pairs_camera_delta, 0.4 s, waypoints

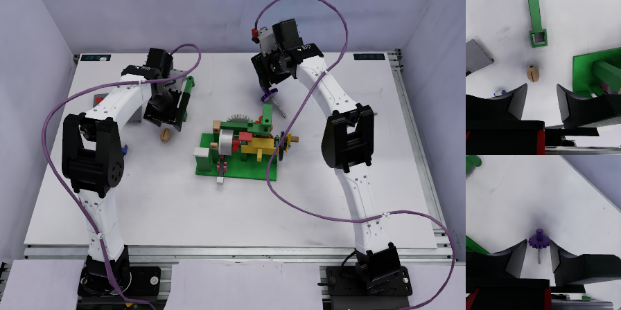R 107 -236 1111, -35 -10 93, 82 -51 26, 48. L -186 -92 1057, 13 20 97, 96 23 -18, 61. Camera 955, -2 -48 -88

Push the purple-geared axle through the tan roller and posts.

R: position x=+0 y=+3 z=+5 rotation rx=-0.7 ry=+0.3 rz=+0.0 grip=+1 | L: position x=-16 y=+0 z=+7 rotation rx=-1.9 ry=-3.8 rz=-3.8 grip=+1
